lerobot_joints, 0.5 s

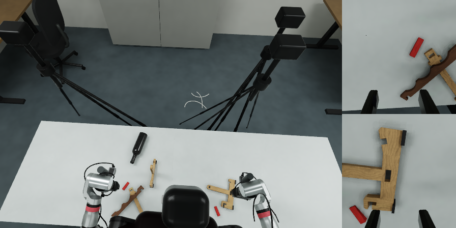R joints -7 -55 -6 -111 -53 92 -66, 232 -406 111, 12 -6 -99, -7 -100 5, 50. L joints -7 39 24 -123 44 110 86, 229 403 163, 24 -3 -97, -4 -100 2, 49. Camera 72 29 1395, 50 2 -87, 7 -100 1
{"right_j1.pos": -6.7, "right_j2.pos": -55.2, "right_j3.pos": -5.9, "right_j4.pos": -111.2, "right_j5.pos": -52.5, "right_j6.pos": 92.2, "right_j7.pos": -66.0, "right_grip.pos": 100, "left_j1.pos": -7.4, "left_j2.pos": 39.3, "left_j3.pos": 24.4, "left_j4.pos": -123.2, "left_j5.pos": 43.8, "left_j6.pos": 109.8, "left_j7.pos": 86.0, "left_grip.pos": 99}

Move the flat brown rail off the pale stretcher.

{"right_j1.pos": -6.7, "right_j2.pos": -55.2, "right_j3.pos": -5.9, "right_j4.pos": -111.2, "right_j5.pos": -52.5, "right_j6.pos": 92.2, "right_j7.pos": -66.0, "right_grip.pos": 100, "left_j1.pos": 2.0, "left_j2.pos": 40.1, "left_j3.pos": 16.6, "left_j4.pos": -128.4, "left_j5.pos": 43.2, "left_j6.pos": 96.6, "left_j7.pos": 91.9, "left_grip.pos": 89}
